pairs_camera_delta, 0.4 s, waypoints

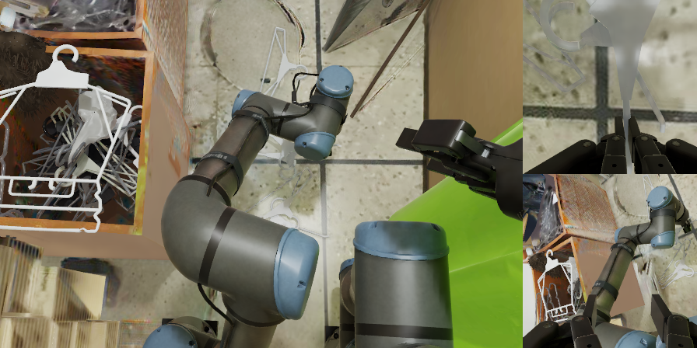R 173 -25 497, -45 -23 87, 75 43 50, 50. L 162 -75 1238, 2 38 93, -1 -93 38, 6. Camera 1211, -2 -30 -95

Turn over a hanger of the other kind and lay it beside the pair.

R: position x=+0 y=+0 z=+0 rotation rx=-0.1 ry=+0.0 rz=-0.1 grip=-1 | L: position x=+0 y=-4 z=-10 rotation rx=+0.2 ry=+0.0 rz=-0.1 grip=-6
